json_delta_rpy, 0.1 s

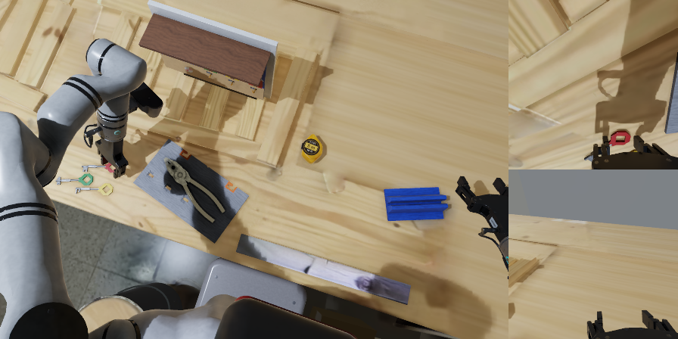R 422 -333 159, 79 19 -58, 26 -96 4, 64. L 243 439 16, -44 22 -87, -45 -89 0, 43. Camera 173 51 794, 21 7 -97, 32 -95 0

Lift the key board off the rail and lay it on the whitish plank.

{"right": {"grip": 0.95}, "left": {"grip": 0.68}}
